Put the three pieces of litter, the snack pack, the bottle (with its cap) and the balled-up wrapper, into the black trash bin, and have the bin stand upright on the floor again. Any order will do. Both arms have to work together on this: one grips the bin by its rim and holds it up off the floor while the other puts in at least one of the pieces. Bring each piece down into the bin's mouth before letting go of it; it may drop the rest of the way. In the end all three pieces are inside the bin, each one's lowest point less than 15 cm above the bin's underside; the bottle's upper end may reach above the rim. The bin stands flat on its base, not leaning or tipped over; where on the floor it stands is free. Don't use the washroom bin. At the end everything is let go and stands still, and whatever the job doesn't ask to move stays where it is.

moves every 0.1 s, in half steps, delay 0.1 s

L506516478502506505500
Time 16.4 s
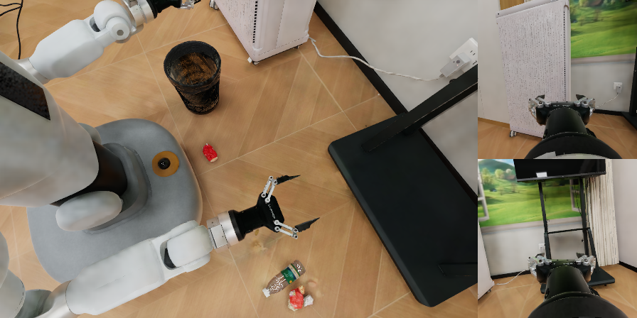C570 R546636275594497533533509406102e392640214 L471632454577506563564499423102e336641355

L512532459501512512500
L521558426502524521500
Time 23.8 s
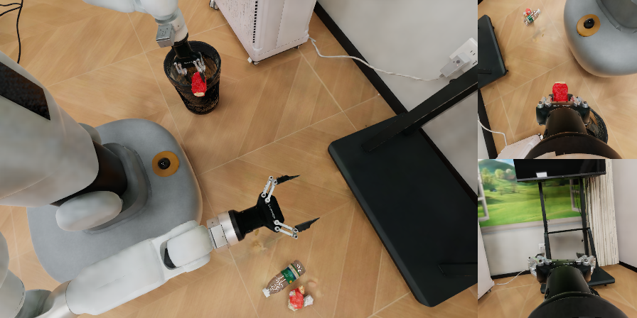C570 R546636275594497533533509406102e392640214 L464680395521597489402521503043e361598423

L474500629513522495490
L477510630513522495490
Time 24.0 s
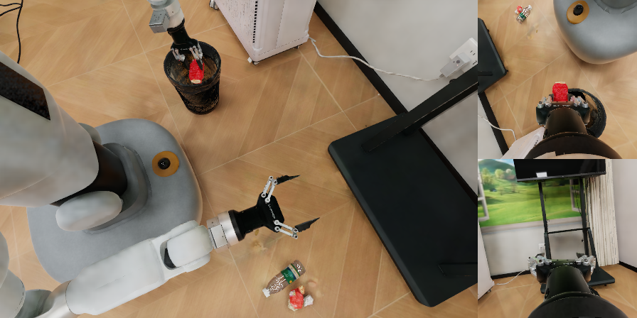C570 R546636275594497533533509406102e392640214 L462679407522597491404523513043e357592425

L481516612512518497490
L482518595510512498490
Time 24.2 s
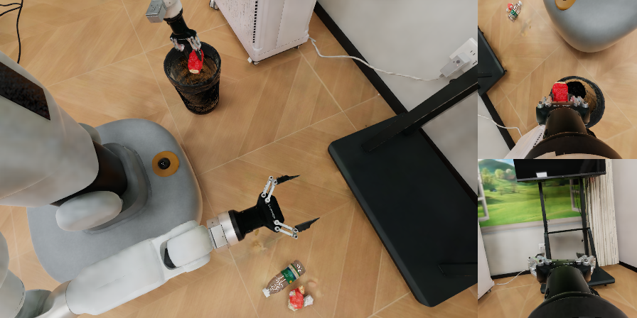C570 R546636275594497533533509406102e392640214 L460681419523597494405524522043e354590426

L487516567505508498490
L485516551504506500490
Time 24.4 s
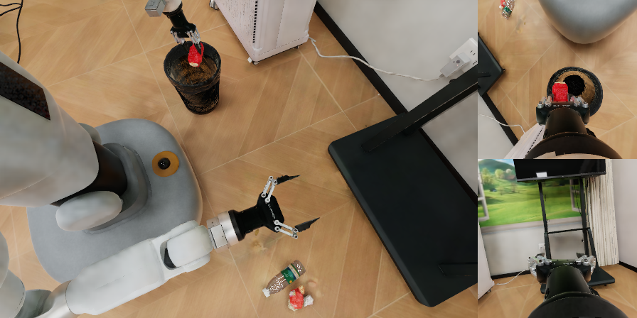C570 R546636275594497533533509406102e392640214 L460681424524597494406525525043e354589426

L490510526
L491506509
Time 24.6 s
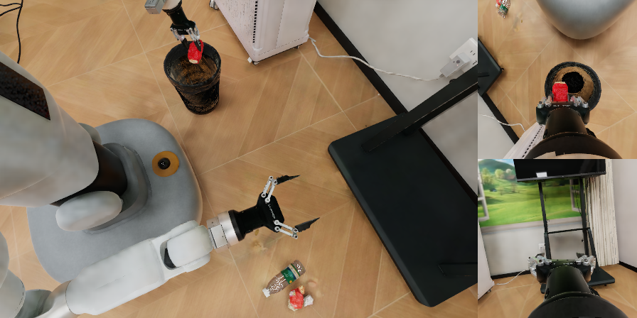C570 R546636275594497533533509406102e392640214 L459683428525597495407525527043e353588426

L494502504
L494502504
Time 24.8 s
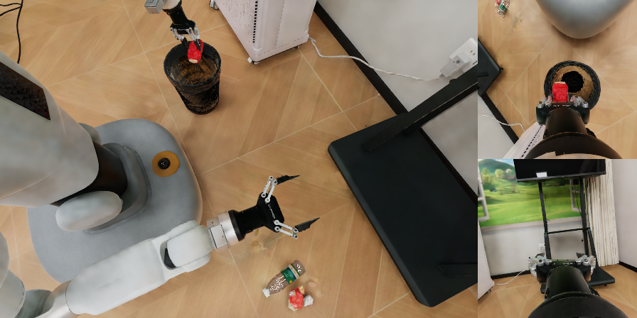C570 R546636275594497533533509406102e392640214 L459683428525597495407525527043e353588426

L494502504
L494502504
L496502500
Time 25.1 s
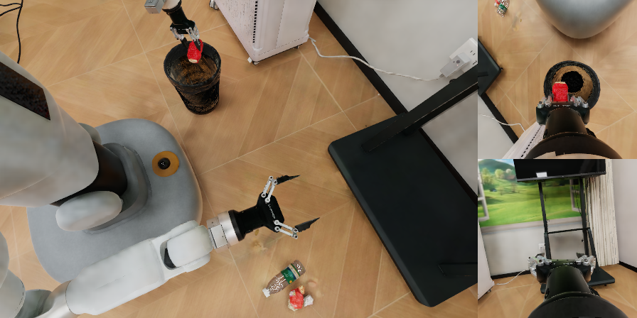C570 R546636275594497533533509406102e392640214 L459683428524597495407525527043e353588426

hold
hold
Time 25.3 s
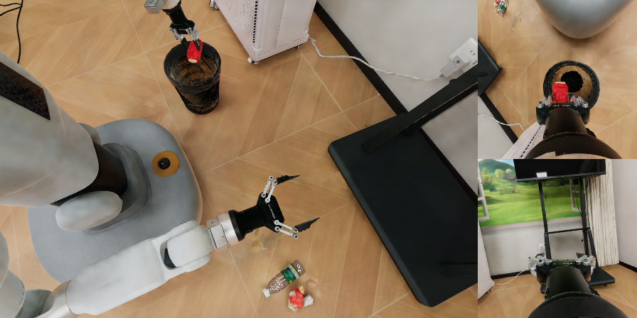C570 R546636275594497533533509406102e392640214 L459683428524597495407525527043e353588426

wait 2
R498516481500502504500 L500524500
R497532463499502511500 L498548499
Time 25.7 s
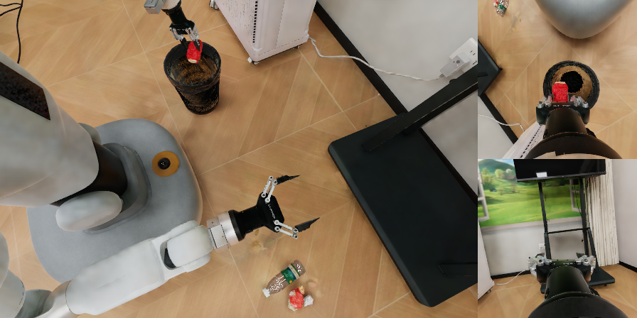C570 R546637274595498533533510406102e392639214 L459684429525597496407525527043e353589426

R496558437496504518500e495470445 L494574493
R496574419494506522500e496464432 L494582493
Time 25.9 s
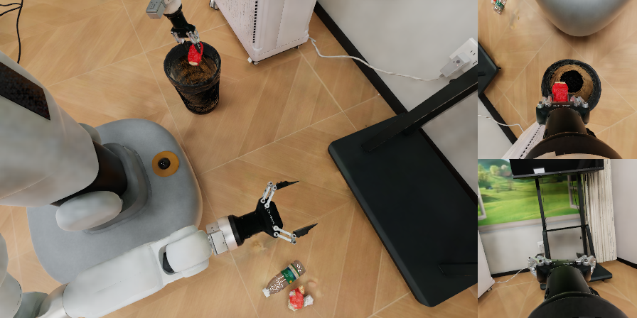C570 R545642269595503531531512406102e391637210 L459691429525597496407525528043e353591425

R495590412493506525500 L494568493
R495596410494506528500 L496550494
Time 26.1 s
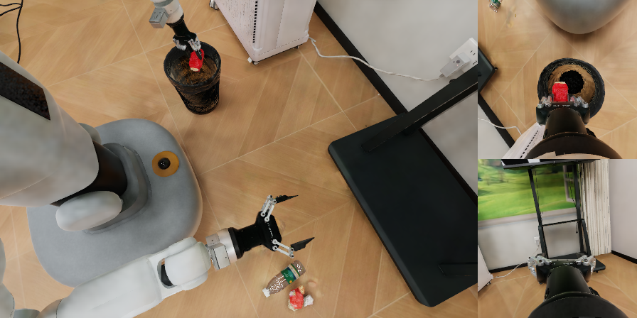C570 R545651261595513529528513405102e390634205 L458698428524597496407524527043e354593425

R498600409494506528500 L501524498500498500524
R500600410494506528500 L499508497500498500524
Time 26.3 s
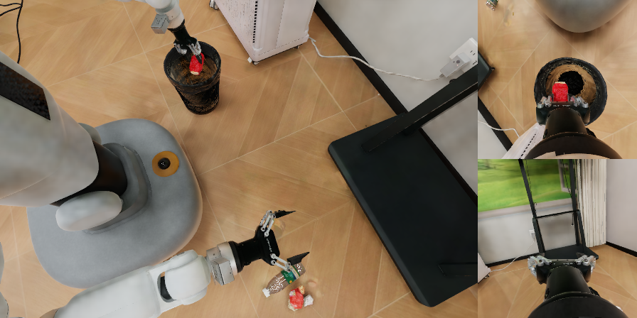C570 R544661252594522527525514404102e390632202 L458701428524597496407524527044e355594424

R500604414494506528500 L503500499500500500521
R503604418495508526500 L503500499500500500507
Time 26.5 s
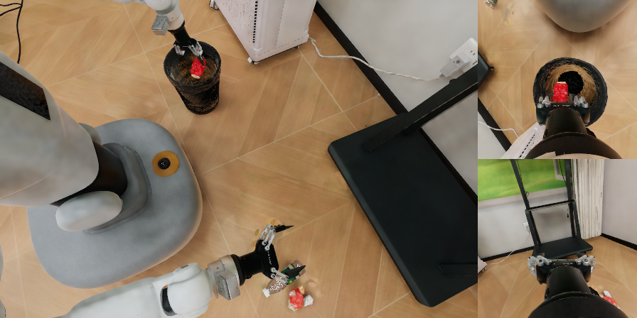C570 R544668246592530526522514404102e390631200 L458701428524597496407524527062e355594424

R504608420496508527500
R507608424496506527500
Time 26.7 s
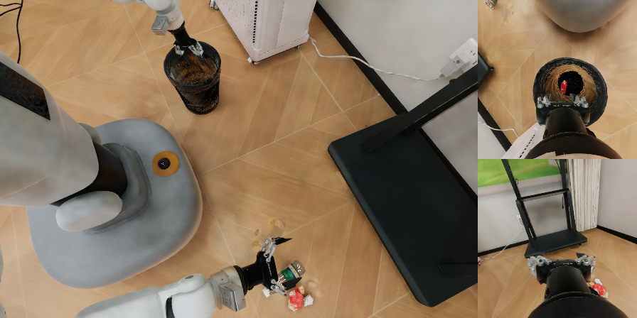C570 R544682236588541522517516403102e393631198 L457701428524597496407524527065e355594424

R508608425495506526500 L485482500496496500500
R508608426495506526500 L468464503491492500500
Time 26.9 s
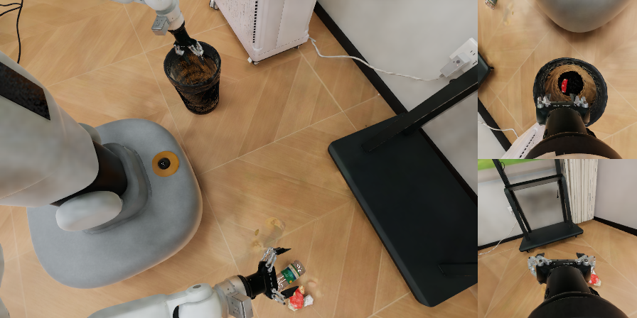C570 R544693229584550520514515402102e396631197 L457700427524597494407525526065e353593424

R508610431496506527500 L435442516488486503500
R509612434496508529500 L415430516483484503500
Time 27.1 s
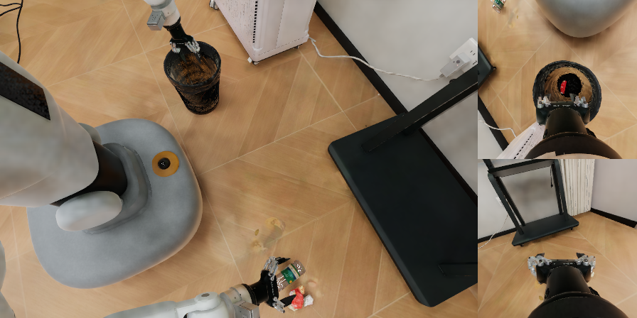C570 R545704222579558517510515402102e401632197 L451695427524597490405525519065e349587425

R510614436496508529500 L399442519483482503495
R511612437496506527500 L392460519483482503495
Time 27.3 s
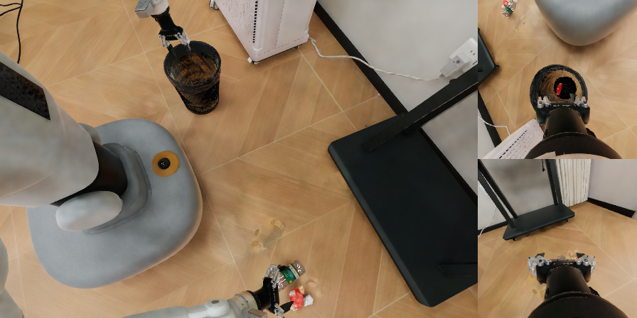C570 R545713217575564515507515401102e405633196 L444690429524596487404525513065e343581425

R511612439497506525500e580502493 L397486514484486506494
R512610441495506524500e587500498 L406504512487486505500
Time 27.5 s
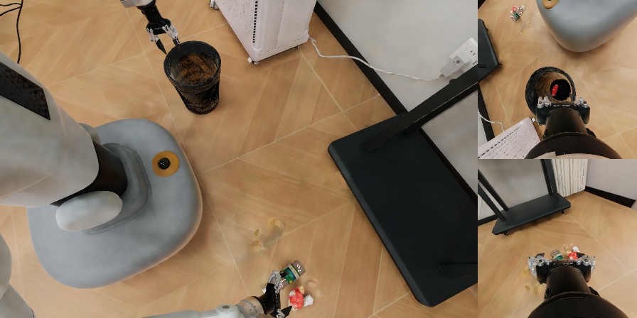C570 R546727210568573513503515401102e415634196 L431686431524595481403525505061e336571425

R509596451494504522500 L431514506489490504500
R508580459497504521500 L444514507494494504500
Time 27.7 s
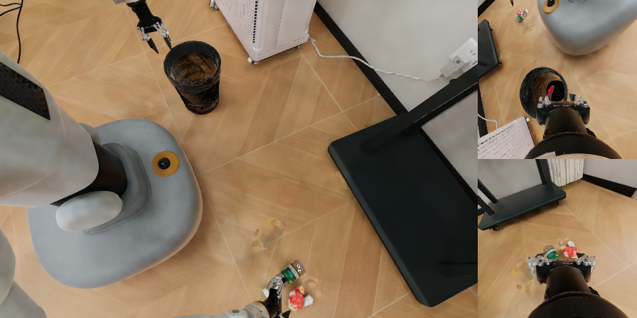C570 R547737205562578510500513401102e422634197 L424687431523595478403524500059e334566424

R505558469498504514500 L474506503
R506540477498502510500 L486502502
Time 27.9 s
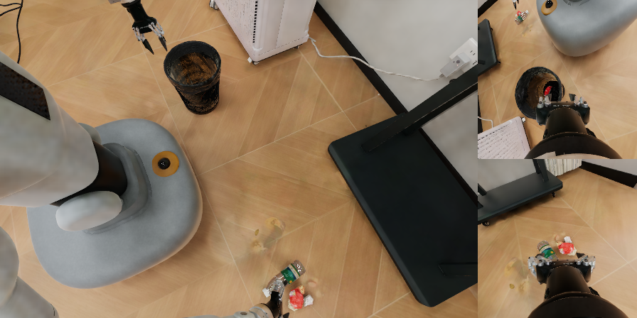C570 R547743202557581509498512401102e428634198 L421688431523594477403524498059e333564424

R502520490
R503504495
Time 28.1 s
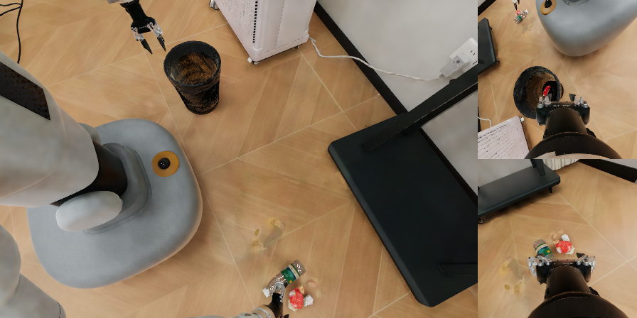C570 R547745201556583509498512401102e430634199 L421688431523594477403524498059e333564424

hold
hold
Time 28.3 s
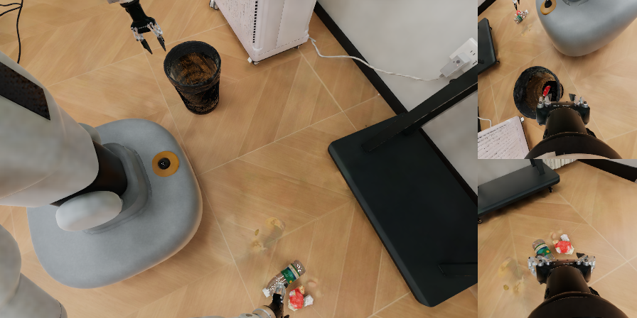C570 R547745200556583508498512401102e432634199 L421688431523594477403524498059e333564424

hold
R516512485 L505526494
R530522474 L513552486
R524514476 L509544484
